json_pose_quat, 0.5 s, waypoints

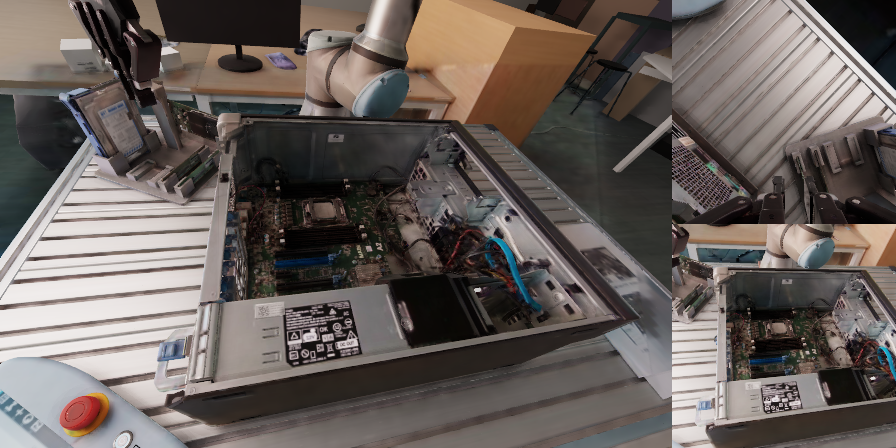R 281 -324 223, -3 -7 -100, -72 -69 7, 18. Camera 693 -158 410, -63 23 -75, 20 97 13
{"arm": {"position": [0.281, -0.324, 0.223], "rotation": [0.038, 0.919, -0.391, -0.002], "gripper": 0.018}}

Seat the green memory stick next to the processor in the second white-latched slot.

{"arm": {"position": [0.186, -0.334, 0.067], "rotation": [0.051, 0.965, -0.257, -0.008]}}
